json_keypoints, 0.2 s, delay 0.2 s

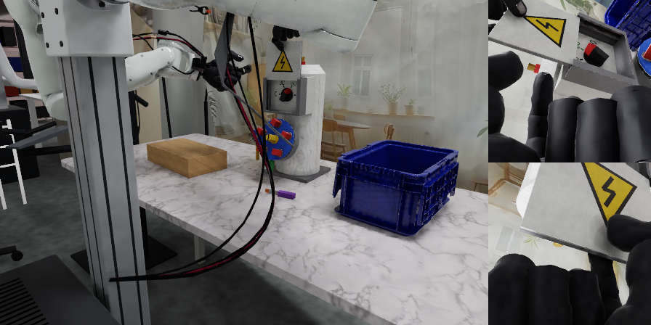R 553 -22 411, 1 46 -89, -100 -5 -3, 5, tips -6 -151 190, 1 -152 179, -30 -138 94, -13 -136 83, 2 -128 80. L 512 82 367, 22 -83 50, 66 -25 -71, 20, tips -30 153 183, -20 169 179, -29 139 86, -18 136 76, 1 130 70. Camera -291 -662 371, 70 65 -29, 68 -73 0
{"right": {"points": [552.1, -76.8, 517.5, 565.5, -21.1, 411.3, 540.2, -22.4, 410.5], "thumb": [-5.9, -150.9, 189.6], "index": [1.4, -152.4, 179.1], "middle": [-29.7, -137.5, 94.5], "ring": [-13.3, -136.4, 82.6], "little": [1.9, -128.4, 80.1]}, "left": {"points": [484.8, 181.6, 306.2, 524.7, 76.4, 352.5, 498.5, 86.6, 380.9], "thumb": [-29.8, 153.0, 183.2], "index": [-19.6, 169.2, 178.7], "middle": [-29.0, 139.0, 85.6], "ring": [-17.9, 136.0, 75.8], "little": [1.0, 130.2, 69.7]}}

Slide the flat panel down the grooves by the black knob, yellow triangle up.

{"right": {"points": [551.8, -76.7, 506.5, 562.2, -21.3, 400.1, 542.3, -22.3, 399.5], "thumb": [-6.4, -150.4, 190.0], "index": [1.2, -153.1, 179.7]}, "left": {"points": [484.9, 181.7, 306.3, 525.9, 76.1, 351.3, 497.5, 87.2, 382.2], "thumb": [-29.7, 153.0, 183.1], "index": [-19.3, 168.8, 178.4]}}
